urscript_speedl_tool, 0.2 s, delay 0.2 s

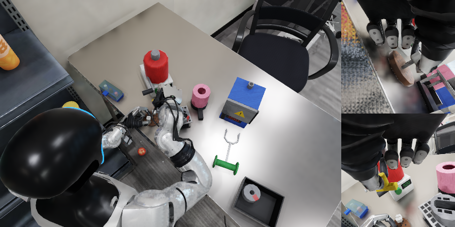R -47 605 358, -68 70 22, -32 -1 -95, 11, tips 15 -91 134, 14 -116 132, 15 -88 86, 26 -92 78, 38 -100 70. L -80 750 356, 96 28 -3, 1 5 100, 18, tips 7 88 129, 6 122 129, 11 95 81, 26 99 78, 41 102 69. Camera 781, 0 89 45, 100 0 0

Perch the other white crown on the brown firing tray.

speedl(in_tool([0.109, 0.066, -0.072, 0.14, -0.01, 0.13]), a=5) # right
rq_move(255) # right
set_thumb([0.000, 0.000, 0.000]) # right
set_index([0.000, 0.000, 0.000]) # right
set_middle([0.000, 0.000, 0.000]) # right
set_ring([0.000, 0.000, 0.000]) # right
set_little([0.000, 0.000, 0.000]) # right
speedl(in_tool([-0.107, -0.005, -0.062, -0.03, 0.09, 0.15]), a=5) # left
rq_move(195) # left
set_thumb([0.000, 0.000, 0.000]) # left
set_index([0.000, 0.000, 0.000]) # left
set_middle([0.000, 0.000, 0.000]) # left
set_ring([0.000, 0.000, 0.000]) # left
set_little([0.000, 0.000, 0.000]) # left
